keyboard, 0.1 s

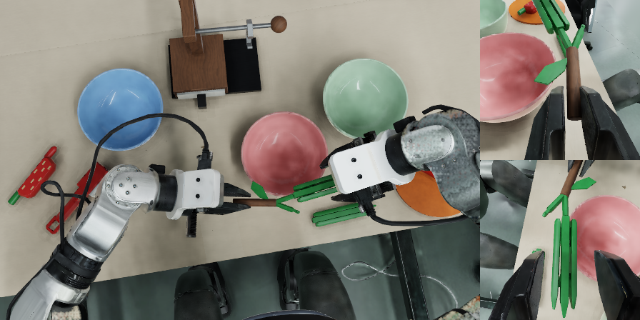R 127 671 99, -58 80 -16, -30 -3 95, 39. L 5 719 76, 90 43 -4, -3 -4 -100, 11. Camera 816, 0 98 19, 100 0 0

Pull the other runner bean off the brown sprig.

R> a2 f10 w1 k1 L> x6
